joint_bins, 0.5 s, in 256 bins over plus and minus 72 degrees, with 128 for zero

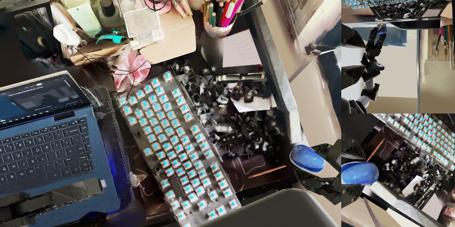R joints -55 -102 126 -147 -50 11 -27, 159 -242 68, 43 30 -85, 57 -82 0, 43. L joints -63 82 -106 -109 112 37 -57, 227 149 216, 0 -100 0, 0 0 100, 33. Camera 160 40 1065, 17 -5 -98, -31 -95 0

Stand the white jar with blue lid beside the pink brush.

128 136 129 139 133 124 132 0 128 128 128 128 128 128 128 79
